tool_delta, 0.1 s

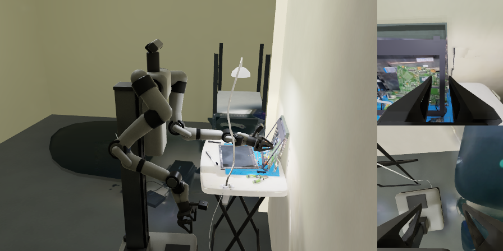R 16 966 1293, 34 94 -7, -20 0 -98, 89. L 451 729 1668, 97 21 -15, -16 1 -99, 35. Base. Camera 876, 0 34 94, 100 0 0

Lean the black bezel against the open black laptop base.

R500500500500500500500 L496501478500497500501 B500500500
